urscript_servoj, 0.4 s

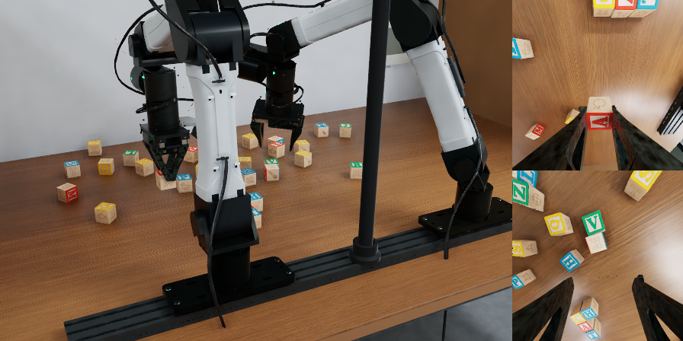R joints 38 116 92 -58 11 72, 350 -17 99, 22 -7 -97, -56 -82 -7, 61. L joints 1 96 71 -69 0 91, 278 251 109, -8 1 -100, -100 0 8, 29. Camera -704 541 548, 83 -40 -39, -44 -90 0
servoj([0.6635, 2.0234, 1.6048, -1.0141, 0.1946, 1.2522]) # right
rq_move(100) # right
servoj([0.0100, 1.6799, 1.2430, -1.2067, -0.0037, 1.5863]) # left
rq_move(181) # left

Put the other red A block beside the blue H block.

servoj([0.4074, 2.2400, 1.9315, -1.0767, 0.3316, 1.4377]) # right
rq_move(103) # right
servoj([-0.4049, 1.6782, 1.4806, -1.3813, -0.0046, 1.1360]) # left
rq_move(209) # left
